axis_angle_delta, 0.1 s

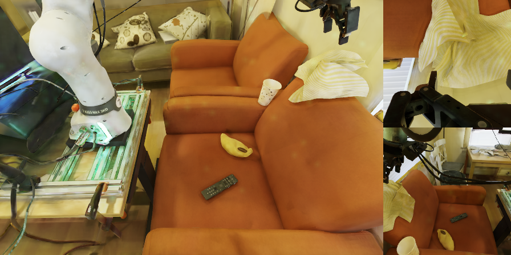R 760 106 568, 34 0 -94, 0 100 0, 88. Camera 328 -497 827, -4 69 -72, 100 0 -6

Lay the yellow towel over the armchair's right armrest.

position: 1.4 -0.4 -3.1; rotation: 0.57 -0.43 0.70 0.2
